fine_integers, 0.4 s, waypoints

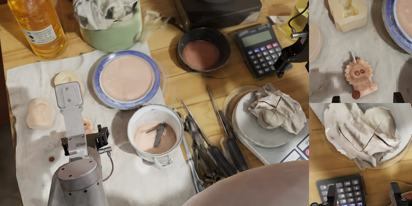R 395 -323 195, -6 1 -100, 4 100 1, 59. L 401 134 95, 67 2 -74, 2 -100 -1, 59. Camera 102 55 810, 42 -11 -90, -25 -97 0
39523,-32309,19455,-662,-30808,-121,5920,40104,13419,9480,-29168,-297,-11261,5883

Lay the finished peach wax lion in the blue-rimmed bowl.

40378,-32556,19834,-639,-30834,32,5962,40157,13333,9545,-29170,-333,-11278,5772
